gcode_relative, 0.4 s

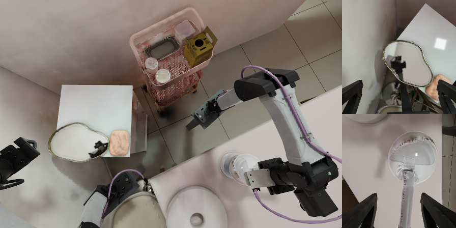R -319 -211 324, -20 8 -98, 86 -46 -21, 53. L 272 349 422, 45 -3 -89, -3 -100 1, 89. Camera 2 -3 969, 12 -14 -98, -65 -76 3

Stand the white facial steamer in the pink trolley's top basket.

T1 G91 G1 X-10.0 Y-30.2 Z-3.5 A-0.5 B-0.8 C1.1 S54.0
T2 G91 G1 X0.0 Y0.0 Z0.0 A0.0 B0.0 C0.0 S89.6
